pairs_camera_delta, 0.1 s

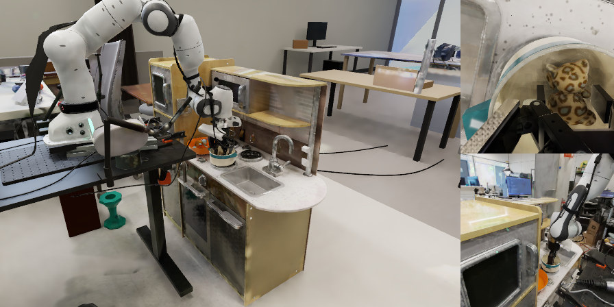R -49 16 1488, -7 88 47, -80 -33 49, 52. Camera 718, 0 -92 -40

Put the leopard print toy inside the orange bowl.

position x=+0 y=+0 z=+0 rotation rx=+0.0 ry=+0.0 rz=+0.1 grip=-1
